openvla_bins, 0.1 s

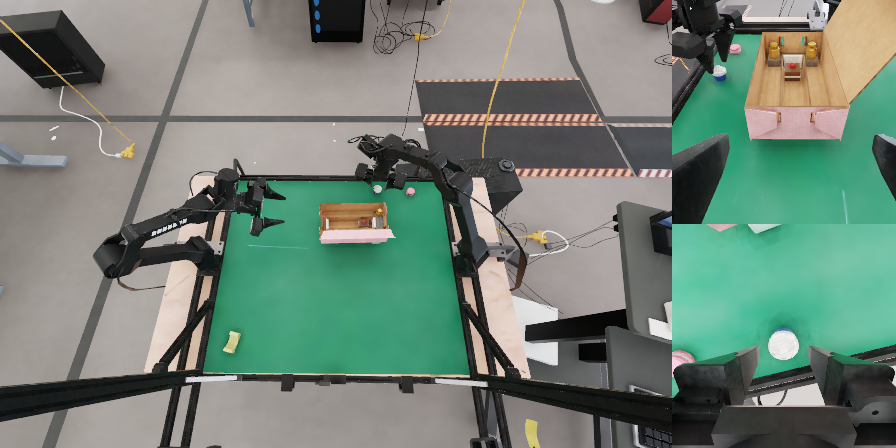R 166 -148 1148, 1 41 91, -96 -27 13, 50. L -177 -46 947, 93 14 35, 2 91 -41, 79. Camera 1027, -1 -41 -91

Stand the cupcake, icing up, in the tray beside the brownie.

128 130 132 128 127 128 162 128 128 128 128 128 128 254
